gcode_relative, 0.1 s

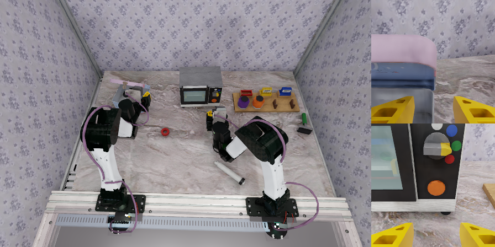R 408 -94 75, 99 5 -14, 5 -100 0, 39. L 496 260 112, 98 -20 -9, -20 -98 2, 32. Camera -167 13 906, 53 4 -85, 3 -100 -2

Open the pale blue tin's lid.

T1 G91 G1 X0.0 Y0.0 Z0.0 A0.0 B0.0 C0.0 S39.7
T2 G91 G1 X3.1 Y-0.7 Z0.0 A0.0 B-0.2 C-0.1 S31.6
